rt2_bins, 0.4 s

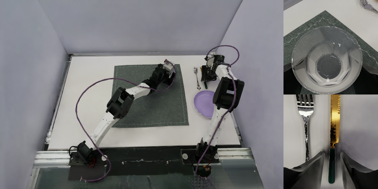R 514 -440 22, 48 1 -88, 2 -100 0, 30. L 533 -177 46, 71 -64 -29, -67 -74 0, 77. Camera -156 27 953, 51 -2 -86, -2 -100 1

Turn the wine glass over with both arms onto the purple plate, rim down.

0 128 128 128 128 128 128 171 125 130 147 128 128 128 129
